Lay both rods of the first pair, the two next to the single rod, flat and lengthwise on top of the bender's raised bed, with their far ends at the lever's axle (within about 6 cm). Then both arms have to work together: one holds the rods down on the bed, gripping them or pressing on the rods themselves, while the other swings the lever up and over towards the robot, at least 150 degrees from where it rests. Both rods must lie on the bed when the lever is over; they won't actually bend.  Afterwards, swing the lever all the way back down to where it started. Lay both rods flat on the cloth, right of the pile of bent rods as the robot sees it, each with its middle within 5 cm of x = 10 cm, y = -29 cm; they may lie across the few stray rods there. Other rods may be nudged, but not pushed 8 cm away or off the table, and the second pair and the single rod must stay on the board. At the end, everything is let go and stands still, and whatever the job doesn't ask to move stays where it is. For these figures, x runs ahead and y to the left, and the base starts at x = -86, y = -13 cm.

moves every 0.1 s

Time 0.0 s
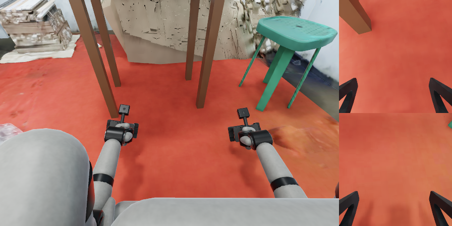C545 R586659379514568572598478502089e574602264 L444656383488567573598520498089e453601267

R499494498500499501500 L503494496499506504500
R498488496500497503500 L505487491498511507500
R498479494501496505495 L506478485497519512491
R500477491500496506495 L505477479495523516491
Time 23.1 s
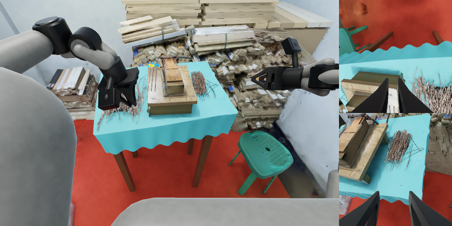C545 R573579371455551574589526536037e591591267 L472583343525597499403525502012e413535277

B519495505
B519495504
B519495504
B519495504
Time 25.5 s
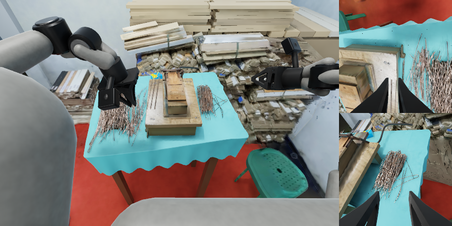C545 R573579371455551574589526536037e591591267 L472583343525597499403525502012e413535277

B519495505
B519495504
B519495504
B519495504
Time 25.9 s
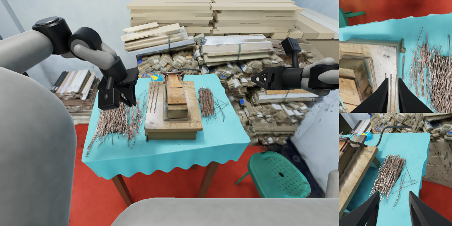C545 R573579371455551574589526536037e591591267 L472583343525597499403525502012e413535277

B519495504
B519495504
B519496505
B519496505
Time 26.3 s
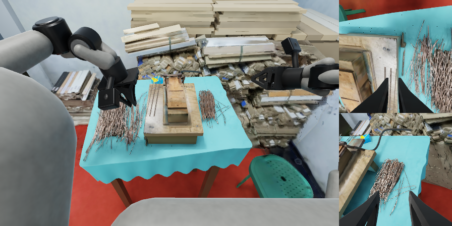C545 R573579371455551574589526536037e591591267 L472583343525597499403525502012e413535277

B519495504
B519495504
B519495504
B519495504
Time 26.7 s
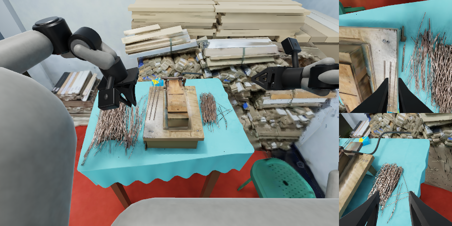C545 R573579371455551574589526536037e591591267 L472583343525597499403525502012e413535277

B519495505
B519495505
B519495505
B519495504
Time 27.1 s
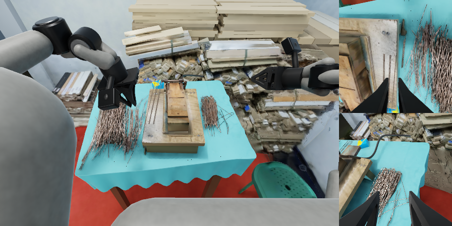C545 R573579371455551574589526536037e591591267 L472583343525597499403525502012e413535277

B519495504
B519495504
B519495504
B519495504
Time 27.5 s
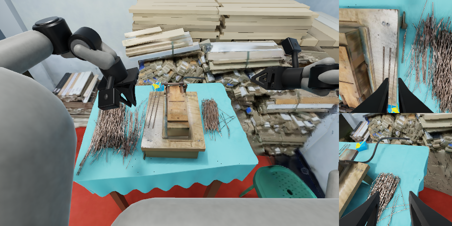C545 R573579371455551574589526536037e591591267 L472583343525597499403525502012e413535277

B518495504
B518495505
B518495505
B519495504
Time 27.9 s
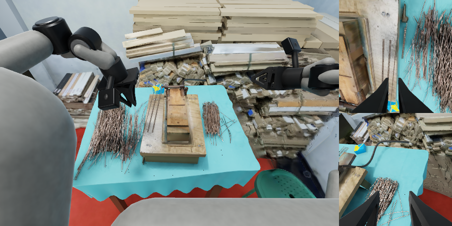C545 R573579371455551574589526536037e591591267 L472583343525597499403525502012e413535277

B519495504
B519495504
B519495504
B519495505
